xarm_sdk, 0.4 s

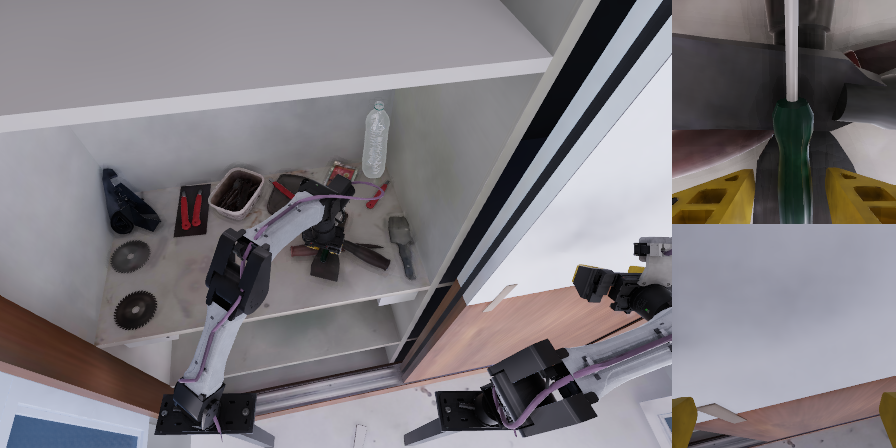R 191 -480 310, 84 1 -54, -2 -100 -4, 94. L 391 48 64, 9 -3 -100, -28 -96 1, 37. Camera -109 35 906, 57 -2 -82, -1 -100 1
right.set_servo_cartesian([190.6, -480.3, 310.3, -175.6, -57.0, -4.7])
right.set_gripper_position(850)
left.set_servo_cartesian([390.9, 48.2, 64.2, 179.6, -5.4, -16.3])
left.set_gripper_position(329)

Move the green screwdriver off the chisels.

left.set_servo_cartesian([390.2, 47.1, 58.8, 179.8, -5.4, -17.0])
left.set_gripper_position(333)
